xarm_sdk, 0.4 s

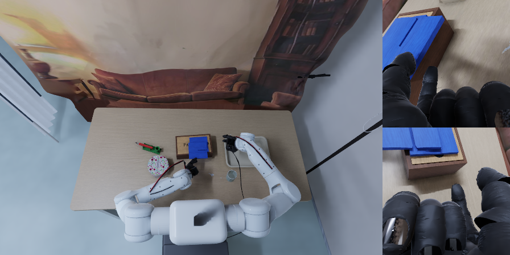R 511 -204 177, 82 51 -24, 20 13 97, 33, tips 5 -129 190, 5 -169 193, -6 -135 119, 4 -134 105, 26 -135 103. L 411 -24 82, 92 -39 0, 0 0 -100, 28, tips 15 135 191, 18 172 189, -2 143 106, 14 142 90, 39 133 86. Camera -103 27 1410, 50 -2 -87, -4 -100 0
right.set_servo_cartesian([511.0, -204.2, 177.4, 104.0, 0.1, 121.8])
right.set_gripper_position(308)
right.move_thumb(4.7, -128.9, 190.1)
right.move_index(4.9, -168.6, 193.0)
right.move_middle(-5.5, -135.5, 118.7)
right.move_ring(4.1, -134.5, 104.9)
right.move_little(25.6, -135.2, 102.7)
left.set_servo_cartesian([410.8, -23.5, 81.7, -90.0, 0.1, -112.7])
left.set_gripper_position(250)
left.move_thumb(15.0, 134.6, 191.2)
left.move_index(18.4, 172.3, 188.6)
left.move_middle(-1.5, 142.6, 105.9)
left.move_ring(14.1, 142.4, 90.0)
left.move_little(39.4, 133.2, 85.9)

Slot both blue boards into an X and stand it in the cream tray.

right.set_gripper_position(332)
right.move_thumb(4.9, -129.0, 190.0)
right.move_index(5.1, -168.1, 192.7)
left.set_servo_cartesian([433.6, -20.8, 82.2, -89.7, 0.3, -111.8])
left.set_gripper_position(0)
left.move_thumb(24.3, 143.6, 184.9)
left.move_index(22.7, 161.0, 180.6)
